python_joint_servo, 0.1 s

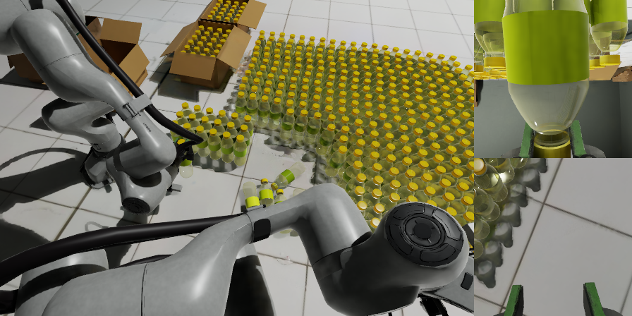R joints -27 -66 -15 -161 -17 124 5, 250 -627 383, 38 -28 -88, -56 -83 2, 52. L joints -92 -1 -1 -141 46 85 32, 180 96 238, 74 55 -38, -60 80 0, 30. Camera -87 -467 953, 41 43 -81, 72 -69 0
right.servo_j([-0.469, -1.145, -0.269, -2.809, -0.292, 2.163, 0.083])
right.gripper.move(0.052)
left.servo_j([-1.613, -0.020, -0.009, -2.468, 0.794, 1.489, 0.556])
left.gripper.move(0.030)

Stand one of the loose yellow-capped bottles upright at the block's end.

left.servo_j([-1.655, -0.067, -0.066, -2.620, 0.842, 1.442, 0.468])
left.gripper.move(0.000)
